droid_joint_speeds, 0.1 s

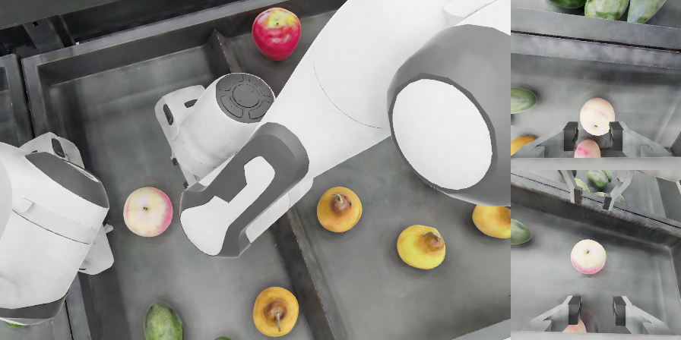R joints 3 48 20 -122 -10 184 -30, 524 28 131, 18 32 -93, 96 14 23, 34. L joints 3 37 -12 -130 -52 166 -6, 496 169 137, 6 -32 -95, 100 7 3, 33. Camera 150 32 955, 38 -12 -92, -31 -95 0

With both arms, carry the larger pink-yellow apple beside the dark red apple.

[-0.18, 0.13, 0.13, 0.12, -0.19, -0.11, -0.24, 0.54, 0.04, 0.07, -0.05, 0.05, -0.16, 0.06, -0.06, 0.54]
